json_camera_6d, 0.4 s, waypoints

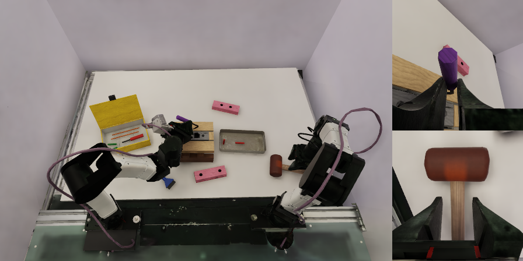R 386 130 945, -2 59 80, 20 -79 58, 45. L -37 -28 934, 11 -81 58, 66 -38 -65, 16. Camera 944, 0 -52 -85
{"right": {"position": [0.386, 0.130, 0.945], "rotation": [-0.980, -0.171, 0.104, 0.199, -0.787, 0.584], "gripper": 0.045}, "left": {"position": [-0.037, -0.028, 0.934], "rotation": [-0.746, -0.452, -0.489, 0.657, -0.379, -0.651], "gripper": 0.016}}

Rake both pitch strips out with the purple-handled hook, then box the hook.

{"right": {"position": [0.386, 0.130, 0.945], "rotation": [-0.980, -0.170, 0.101, 0.197, -0.786, 0.586], "gripper": 0.046}, "left": {"position": [-0.036, -0.030, 0.931], "rotation": [-0.757, -0.440, -0.483, 0.644, -0.380, -0.664], "gripper": 0.000}}
